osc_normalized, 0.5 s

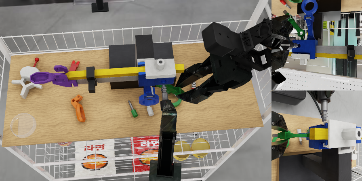R 548 -92 102, 0 62 -78, 100 0 0, 18. L 472 -44 189, 98 -18 -1, 1 2 100, 21. Camera 239 38 774, 43 -3 -90, -8 -100 0

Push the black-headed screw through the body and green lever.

[-0.001, 0.001, 0.065, -0.001, 0.001, -0.003, 1.00, 0.000, 0.000, 0.000, 0.000, 0.000, 0.000, 1.00]
